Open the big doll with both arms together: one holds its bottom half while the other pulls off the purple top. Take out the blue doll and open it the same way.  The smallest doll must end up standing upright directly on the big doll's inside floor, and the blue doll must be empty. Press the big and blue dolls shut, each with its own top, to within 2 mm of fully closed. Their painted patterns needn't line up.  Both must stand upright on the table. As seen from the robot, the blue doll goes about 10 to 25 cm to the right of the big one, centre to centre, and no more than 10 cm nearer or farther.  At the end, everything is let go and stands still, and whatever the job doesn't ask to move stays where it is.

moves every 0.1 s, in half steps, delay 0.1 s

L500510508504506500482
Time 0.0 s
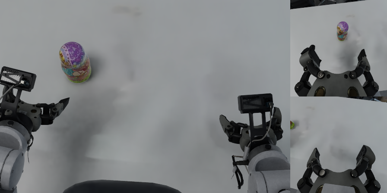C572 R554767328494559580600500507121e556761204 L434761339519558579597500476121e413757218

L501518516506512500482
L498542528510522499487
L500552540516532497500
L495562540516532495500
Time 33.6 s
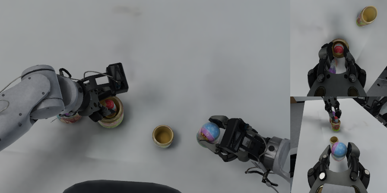C572 R529772317415534540541494591051e607726220 L473789338551585515528499404030e387722273

Re506488506 L500502500500498500527
R490502501 L500490498500500500521
R478500503 L498480500500500500505
R450498505 L496466502502500494500
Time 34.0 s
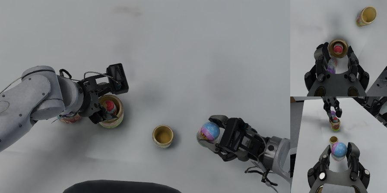C572 R528772317416535541541493591051e607725221 L473789338551585514529499404056e386722273

R430498508 L496458504505500486500
R422496509 L494460502505502486500
R424506509 L478480501507502484500
R424516509 L468492504509500477500e466508462
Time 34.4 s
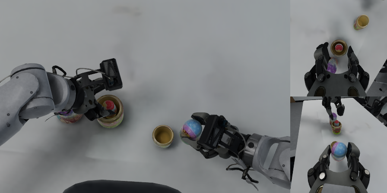C572 R517773320416535541541493591051e603730224 L473781338559579517528500404056e382721270

R422526509 L454504505507500478500e467510456
R448516505 L470504502503500486500
R466528502 L454506507505498482500
R476546505 L442500508510500471500
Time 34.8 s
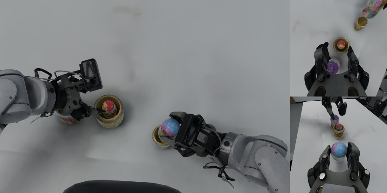C572 R506777321415534541541494591051e597737228 L467780339571567520526500404056e376722264

R478538501 L438512510507498484500
R486516499 L452510505505500486540
R494504498 L460500504507500480540
R496504496 L450508507505498484535
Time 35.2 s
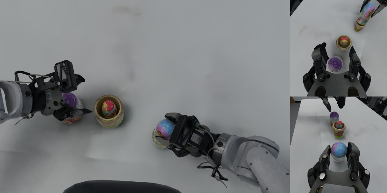C572 R503782322415534541541494591051e594739230 L458779341581553523526502403077e373722259

R496502496 L462508504503500488516
R496502496 L478506503502498494506
R496502498 L482506503501498492500e494488504
R496502498 L482502503503500490500e494486506
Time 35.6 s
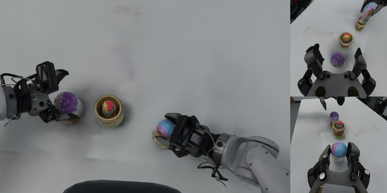C572 R503783322415534541541494591051e594739230 L452779342586545525527502404102e371722257

L476508503504500494500
L482504503503500492500
L484504501503500492500
L486506499503500492500
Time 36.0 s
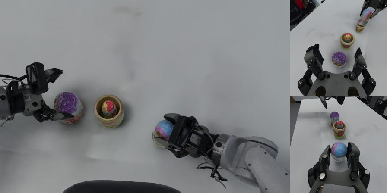C572 R503783322415534540541494591051e594739230 L449779342589538526527504404102e371721257

L488504501501500492500
L492506500e501492510
L496504500e499488508
L498502500
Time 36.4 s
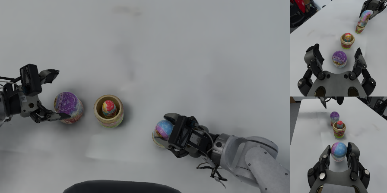C572 R503783322415534540541494591051e594739230 L447779342591533527527503404102e372721258

hold
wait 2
R498502500 L500524500
R496506500 L500546502
R496514500 L502568498
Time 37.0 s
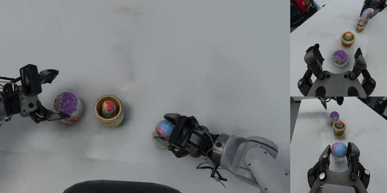C572 R503783322415534540541494591051e594739230 L447782343590533527527504404102e373722259

R496520500 L502576498
R498518500 L502558496
R498518498 L502546498
R498520496 L500542500
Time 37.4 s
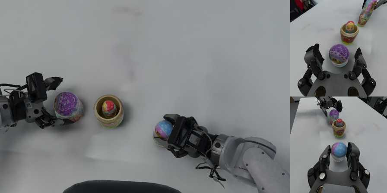C572 R502786322415534541541493591051e593740231 L447794343590534527527504404102e379727262

R498516496 L502532500e521504519
R500514494 L502514500e509496513
R500510494 L500504500500502502460
R500510494 L500502500500500500460
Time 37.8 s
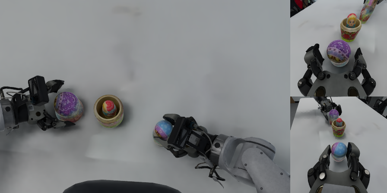C572 R502787323415533541541493591051e592741231 L447799343590534527527504404097e382728264

R500510494 L502500500500500500460
R500510494 L502500500500500500477
R500510494 L502500498500500500478
R500510494 L500500500500500500478
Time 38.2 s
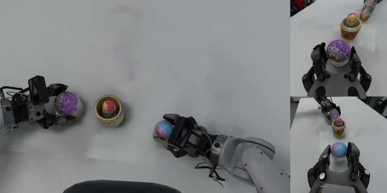C572 R502787323415533541541493591051e592741231 L447799343590534527527504404072e382728264

R500510494 L500500500
R500506494
R500502494
R500502494 L500482500
R500502496 L500462500
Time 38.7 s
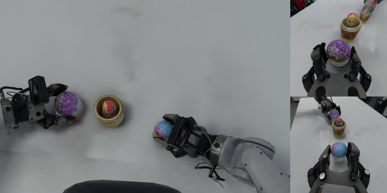C572 R502787322415534541541493591051e592741231 L447799343590534527527504404072e381727264

R500502496 L500438500
R500502496 L500428498
R500502496 L500424498
R500502496 L500452500e476468498
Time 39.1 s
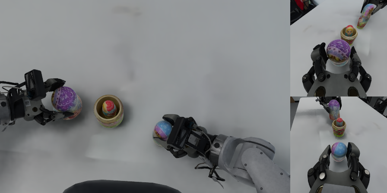C572 R502787322415534541541493591051e592741231 L447787343590534527527503404072e375722261

L514452499e480470501
L528446494
L532436496
L548458495
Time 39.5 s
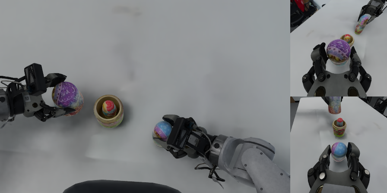C572 R502787322415534541541493591051e592741231 L450777342590535527527503404072e370717260

L564480492
L573490487
L549492489
L540496492
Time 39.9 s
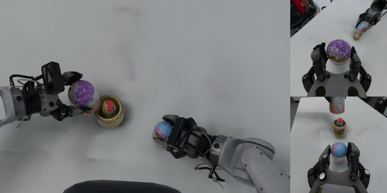C572 R502787322415534541541493591051e592741231 L461773341590534527527504404072e371717261

L538500496
L542498491
L532498494
L526498494
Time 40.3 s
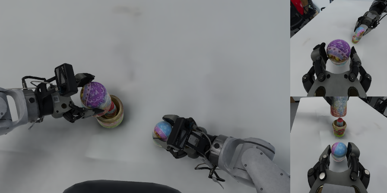C572 R502787322415534541541493591051e592741231 L468773340590534527527504404072e372718262

L522498497
L518498497
L514498497
L516498497
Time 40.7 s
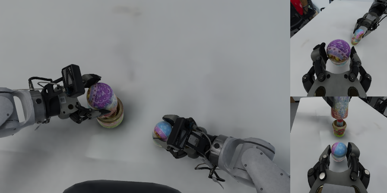C572 R502787322415534541541493591051e592741231 L472773339590534527527504404072e373719262

L516498497
L516498497
L510500499
L506500500
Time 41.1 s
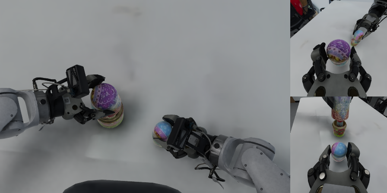C572 R502787322415534541541493591051e592741231 L474773339590534527527504404072e374720263

hold
hold
hold
R500500500500500500540 L500514500
R500500500500500500540 L500530500
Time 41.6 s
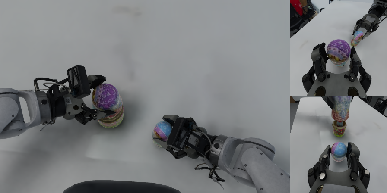C572 R502787322415535540541494591055e592741231 L475773339590534527527504404072e375720263

R500494504502500500531 L500542498
R500490506502500502511 L502546498
R508474501 L502540498
R518462497 L500536496
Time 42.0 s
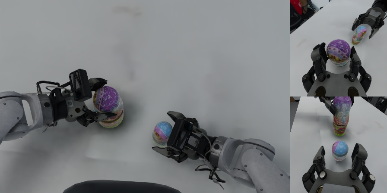C572 R502787321415535540540494591089e593740230 L475780339590534527527504404072e377723264

R527450490 L498524498
R531450486 L500514498
R527454486 L498514494
R523462491 L498512494
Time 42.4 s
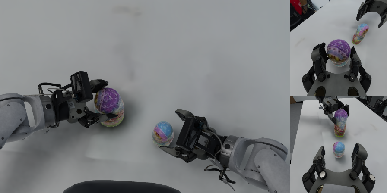C572 R507778319415534540541494591089e598736227 L475783339590533527527504404072e379724264

R516472493 L498510496
R514478493 L498510496
R510480493 L498510496
R510482495 L498510494
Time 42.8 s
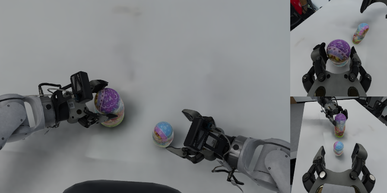C572 R510773318415534540541494591089e601732225 L475783340590533527527504404072e379725264

R508484496 L498510494
R506486496 L498510494
R506488496 L498508494
R504492498 L498504494
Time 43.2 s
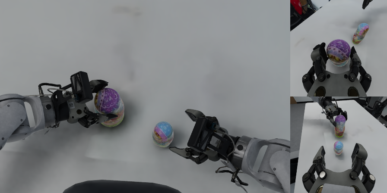C572 R512770317415534540541494591089e603730224 L475783340590533527527504404072e379724264

L498500494
L498500496
hold
hold
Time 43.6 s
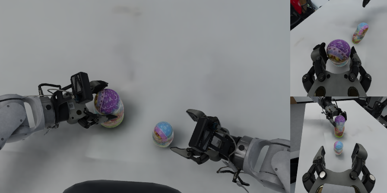C572 R512770317415534540541494591089e603730224 L475783339590534527527504404072e378724264

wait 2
L500500498500500500538
L500500500500500500538
L500498500500500498531
L502496502500500498511
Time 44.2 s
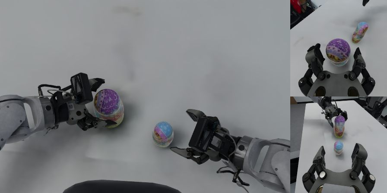C572 R512770317415534540541494591089e603730224 L475784339590534526527504404102e378724264

L502496502
hold
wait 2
L492482499
L482468495
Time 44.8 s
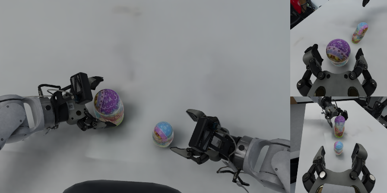C572 R512770317415534540541494591089e603730224 L475783338590534526527503404108e377723263

L457438493
L445416485
L451426491
L467448492
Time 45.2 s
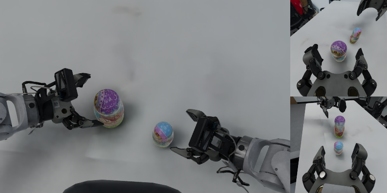C572 R512770317415534540541494591089e603730224 L467771336590534527527503404108e370717260

L486476493
L494492498
hold
hold
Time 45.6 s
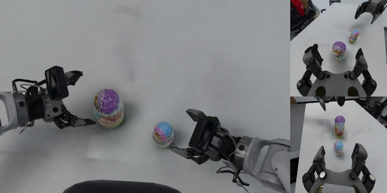C572 R512770317415534540541494591089e603730224 L464766336590533526527503404108e367713258

hold
hold
hold
hold
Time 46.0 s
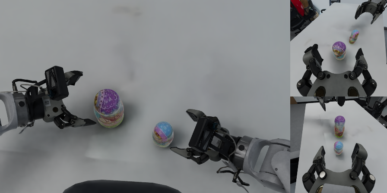C572 R512770317415534540541494591089e603730224 L464766336590533526527503404108e367713258

hold
hold
hold
hold
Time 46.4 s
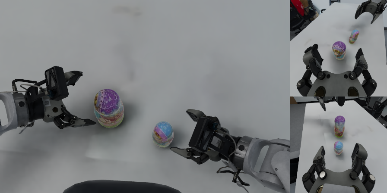C572 R512770317415534540541494591089e603730224 L464766336590534526527503404108e367713258

hold
hold
hold
hold
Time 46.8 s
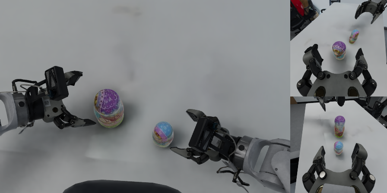C572 R512770317415534540541494591089e603730224 L464766335590534527527503404108e367713258

done
